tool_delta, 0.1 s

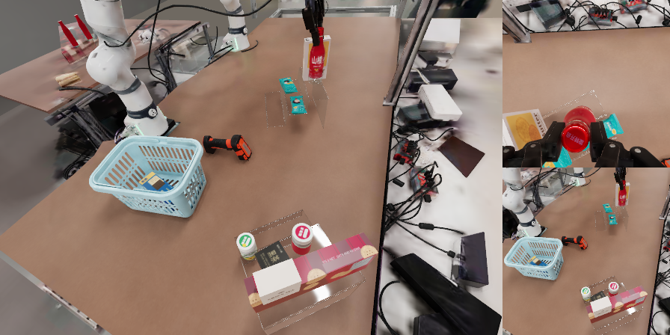R 188 297 810, 23 97 -12, -46 0 -89, 27. Camera 643, -9 75 66, 99 13 0

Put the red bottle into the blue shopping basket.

R496499496500498499473
